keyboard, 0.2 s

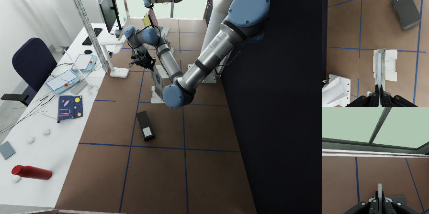R -125 801 2093, 42 84 33, 90 -37 -21, 9. L -70 707 803, 36 93 0, -93 36 0, 6. Camera 1008, 0 84 55, 100 0 0

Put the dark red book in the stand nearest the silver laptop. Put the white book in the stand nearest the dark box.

R> x9 L> a3 f10 w1 x5
